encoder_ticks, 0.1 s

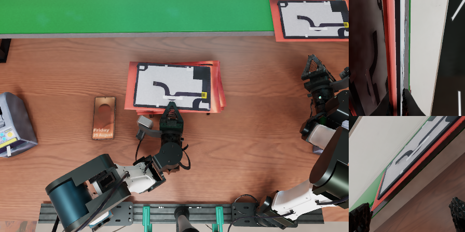R joints -29 103 39 61 -30 44, 441 -409 206, 100 0 -4, -3 -72 -70, 75. L joints -58 96 24 70 -54 -91, 309 32 183, 100 -4 -3, 3 -3 100, 7. Camera 24 29 910, 33 0 -94, 1 -100 0
1715,3222,2492,2747,1707,2543,75,1389,3141,2322,2840,1430,1012,7

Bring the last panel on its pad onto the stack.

1688,3293,2600,2723,1672,2617,75,1306,3209,2381,2832,1279,983,0
